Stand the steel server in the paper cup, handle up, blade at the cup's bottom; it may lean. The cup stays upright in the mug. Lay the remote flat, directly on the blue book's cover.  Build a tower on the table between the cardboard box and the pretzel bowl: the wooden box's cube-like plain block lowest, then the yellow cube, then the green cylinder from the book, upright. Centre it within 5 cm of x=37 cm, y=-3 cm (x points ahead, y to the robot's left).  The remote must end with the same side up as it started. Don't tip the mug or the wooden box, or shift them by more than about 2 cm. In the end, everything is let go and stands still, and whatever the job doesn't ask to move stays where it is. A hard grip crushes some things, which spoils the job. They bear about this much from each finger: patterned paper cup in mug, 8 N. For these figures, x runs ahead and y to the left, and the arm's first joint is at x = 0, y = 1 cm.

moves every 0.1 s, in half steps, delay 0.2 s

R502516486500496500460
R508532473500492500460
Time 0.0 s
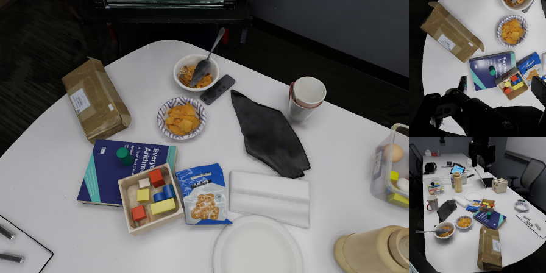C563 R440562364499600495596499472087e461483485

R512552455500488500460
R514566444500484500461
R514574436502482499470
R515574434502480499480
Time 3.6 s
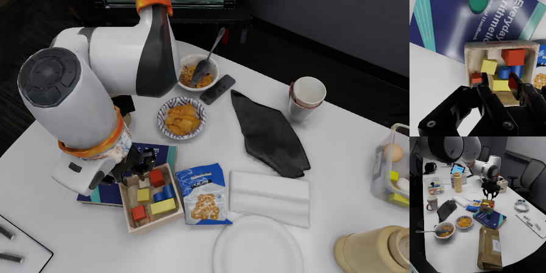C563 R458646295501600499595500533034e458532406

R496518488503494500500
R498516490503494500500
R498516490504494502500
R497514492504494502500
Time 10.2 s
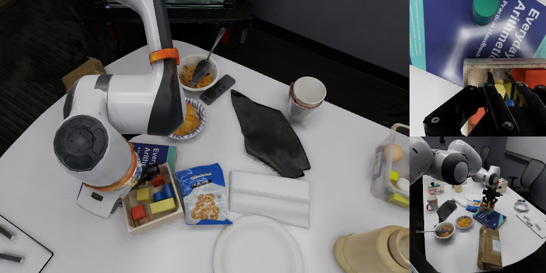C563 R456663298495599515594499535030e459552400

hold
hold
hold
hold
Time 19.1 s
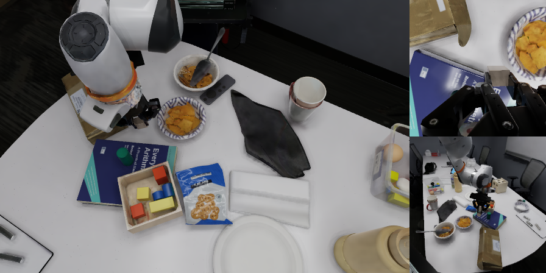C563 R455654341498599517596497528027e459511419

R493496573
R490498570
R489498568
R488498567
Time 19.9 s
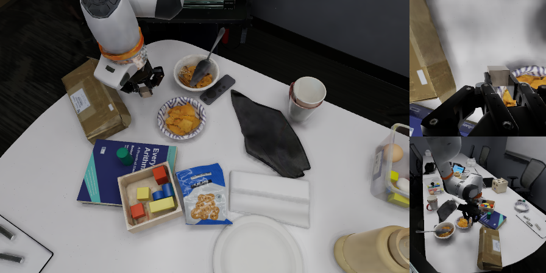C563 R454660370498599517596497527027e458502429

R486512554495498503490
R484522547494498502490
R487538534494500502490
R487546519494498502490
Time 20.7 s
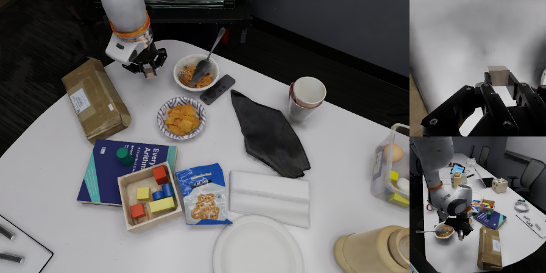C563 R453669392498599517596497527027e458501429

R489542464
R491538460
R492534454
R493530451
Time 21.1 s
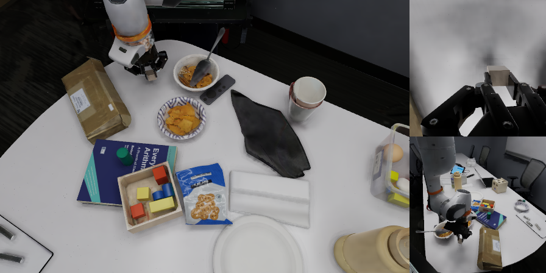C563 R452674394498599517596497528027e457505426

R492530450
R492530450
R492530450
R493524451
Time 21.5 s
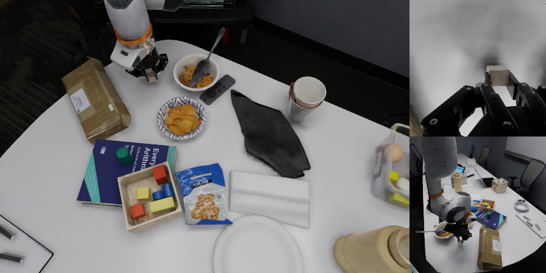C563 R452677394498599517596497528027e457507423

R493520451
R493514451
R493512451
R493510451
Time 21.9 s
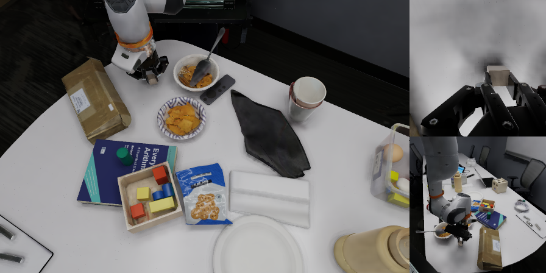C563 R452679394498599517596497528027e457509421

R492510454
R493510459
R497508471
R499506481
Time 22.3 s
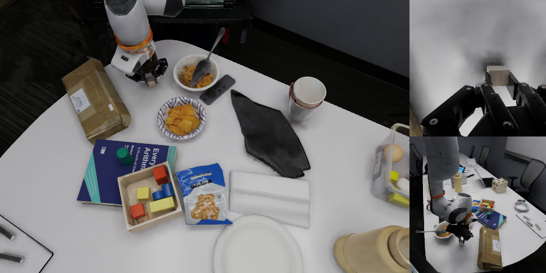C563 R452679391497599516596498529027e457510421

R500502493
hold
R501502504
R501502504
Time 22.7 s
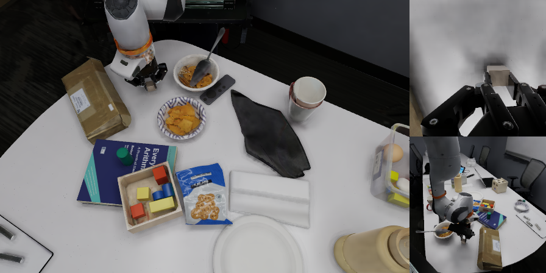C563 R451680387497599514596499528027e458511420

R501502504
R501502504
R501502504
R501502504
R501502504
R501502504
R501502504
R501502504502500499522
R501502504502500499522
R501502504502500499522
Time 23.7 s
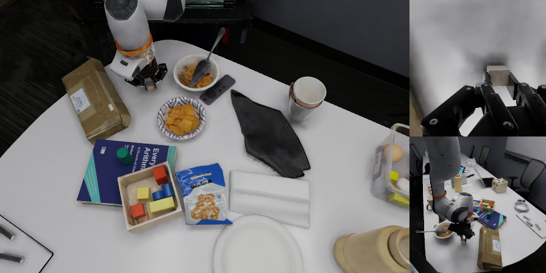C563 R451680387497599514596499528027e458511419

R502498499499500498515
R500490490497500500505
R499486488
R501486492
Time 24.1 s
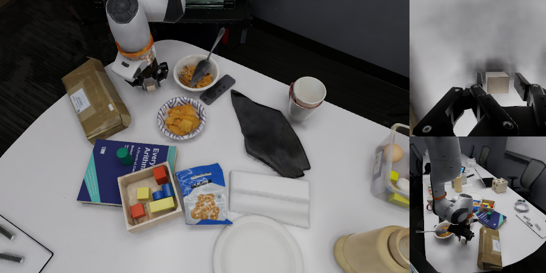C563 R451681389497599516596499528049e457512419

R500488497
R502488499
R501490502
R501494504
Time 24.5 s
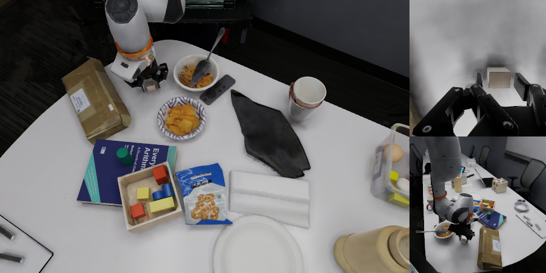C563 R451681387497599515596499528049e457512419

R500496507
R500474507
R501450504
R501408494
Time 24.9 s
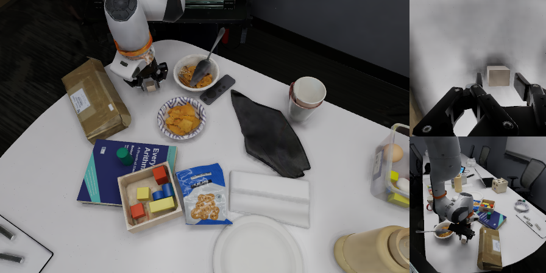C563 R451680388497599515596499528049e457509421

R501372487
R503372466497498500488
R503386452496498498488
R505420438496496498491
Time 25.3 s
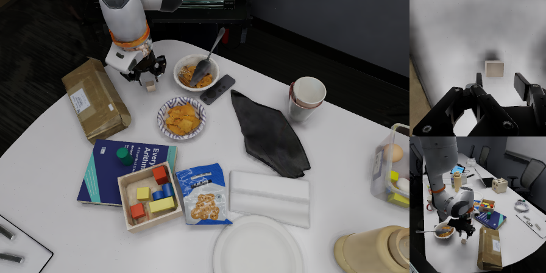C563 R451666385497599515596499527046e457502429

R506452428
R508476414498496497500
R509492404498494497500
R510500398499494496500
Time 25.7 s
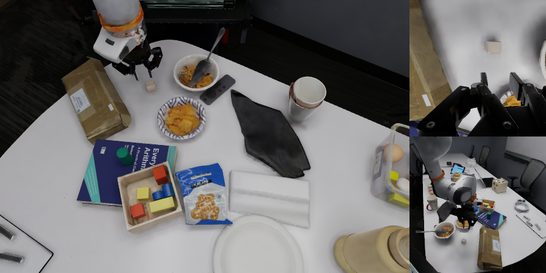C563 R452654376496599511596500528037e458496437

R509508394499494496500
R509512391499494496500
R511514390499494496500
R511514390499494496500
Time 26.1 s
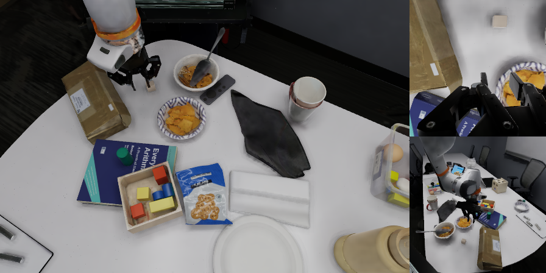C563 R452651362496600509596501529037e458498434

R513514389499494496500
R514514390501494494500
R514516390501494494500
R516516389500494493500
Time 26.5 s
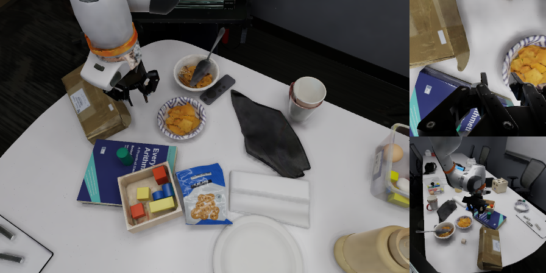C563 R453649348496600507595502530037e458502429

R516518389498494494500
R516518389498494494500
R516518389499494496500
R517518388499494496500
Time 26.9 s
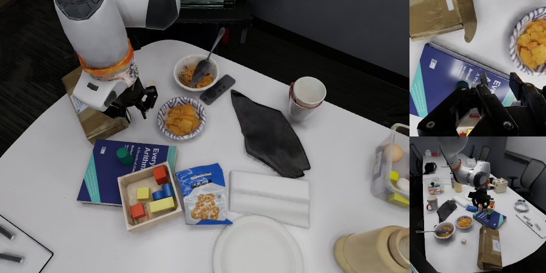C563 R453646334497600504595502531037e457507424

R517520388499492496500
R520520389498492494500
R520522389498492494500
R520522389501492494500
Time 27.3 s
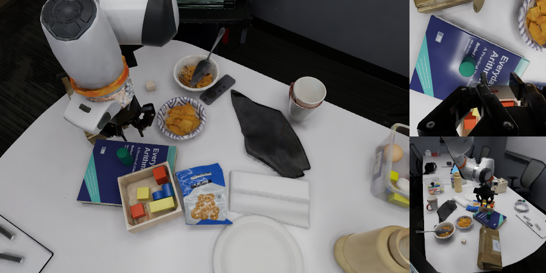C563 R454644322497600502595502532037e457512419

R519524391501492494500
R519528416501492494500
R520534423499492496500
R521538432499494496500
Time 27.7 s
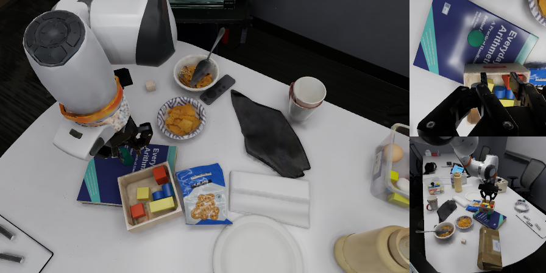C563 R454642306498600501594502533037e457520413

R521538436501494494500
R522538444501494494500
R521542454502494496500
R521548464502492496500
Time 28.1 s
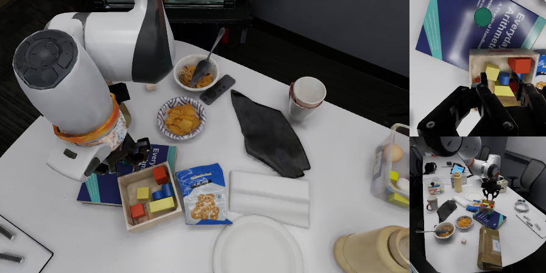C563 R455642300498600500594502533037e456526409

R521550471502492496500
R521550474502492496500
R520550476502494496500
R521548478502494496500
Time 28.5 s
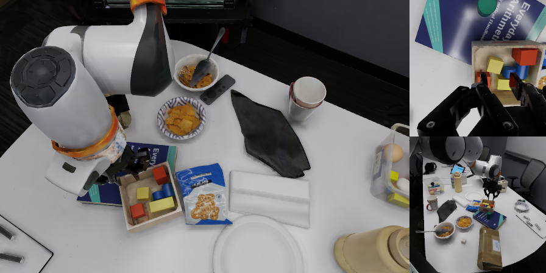C563 R455645295498600499594502534037e456532406

R522546480502494496500
R521542485502494496500
R522536490502494496500
R521534492502494496500
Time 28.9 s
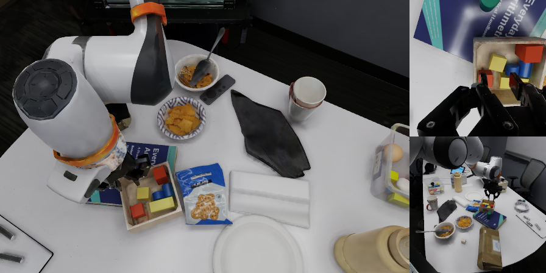C563 R455647293499600499594502534037e456535405

R521532495502494496500
R521530495503494498500
R517528496502494499500
R509520496
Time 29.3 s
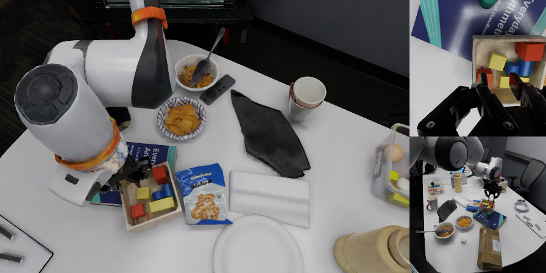C563 R456649292500600500594500535037e457538404

R502510496
R496502498
R494496499
R496494501
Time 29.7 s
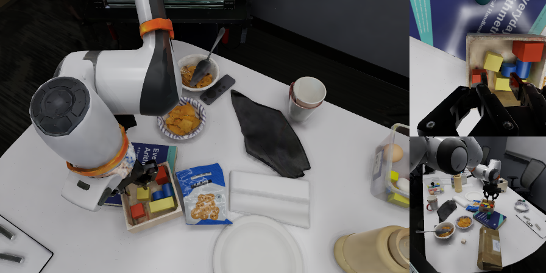C563 R458652292500600500593500537037e458540403

R498496501
R501498504
R501498504
R501498504
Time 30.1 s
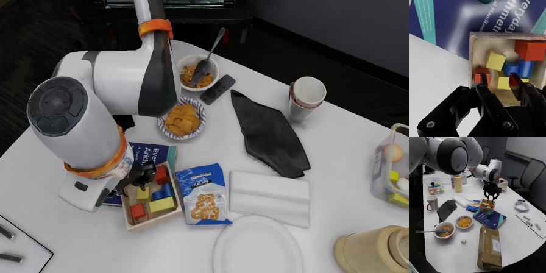C563 R457651291500600500593500537037e458541403

R501498504
R501498504
R501498504
R501502509502506499479
R501508512502512499479
R499516520502524496482
R498524526502536496492
R497532524500536497500
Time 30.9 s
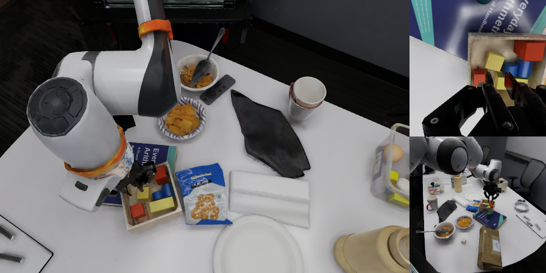C563 R458652292501600501594499534015e457541403

R498534518499530498500
R499532513497522500500
R499528506496516501500
R500524500497512502500
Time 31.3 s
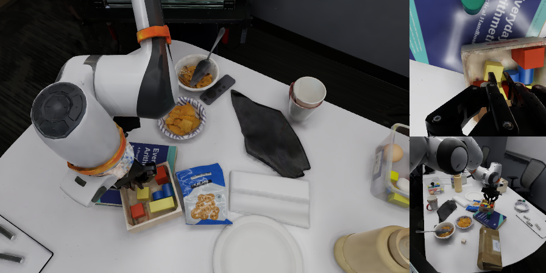C563 R457657296503600502598496521015e457541403

R500522497497508502500
R501524494496506501500
R503528493496506501500
R501530492496506501500
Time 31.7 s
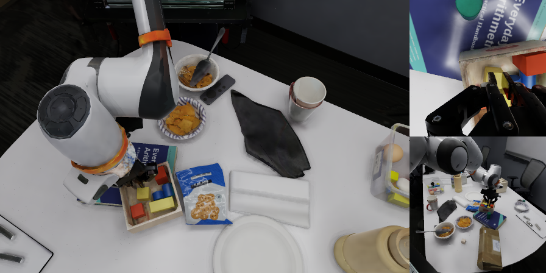C563 R457659297503600503598497519015e457541403

R501526492496506501500
R500520490494506502500
R502514489494506502500
R500512490496506501525
